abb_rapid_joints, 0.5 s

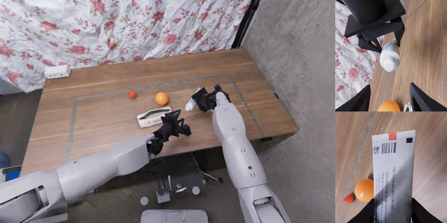R joints -11 -4 12 86 -87 -25 -54, 667 -94 147, 59 25 -77, -57 -55 -61, 43. L joints 28 40 -73 -95 -11 12 -18, 557 -5 169, 79 -58 -21, -45 -30 -84, 49. Torso joints -57. Base. Head 0 59. Camera 160 58 847, 53 0 -85, 0 -100 1
T_ROB_R: MoveAbsJ [-11.3,-3.8,12.0,86.1,-87.3,-24.9,-53.7], vmax, fine, tool0;
T_ROB_R: g_MoveTo 43.5;
T_ROB_L: MoveAbsJ [27.6,40.3,-73.0,-95.4,-11.2,12.0,-18.1], vmax, fine, tool0;
T_ROB_L: g_MoveTo 48.5;
Set_torso [-57.4];
Set_base [0.0,0.0,0.0];
Set_head [0.0,58.6];

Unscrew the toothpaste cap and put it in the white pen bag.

T_ROB_R: g_MoveTo 36.7;
T_ROB_L: MoveAbsJ [28.2,39.5,-73.4,-94.1,-12.2,11.5,-18.1], vmax, fine, tool0;
T_ROB_L: g_MoveTo 50.0;
Set_base [0.0,-0.1,0.0];
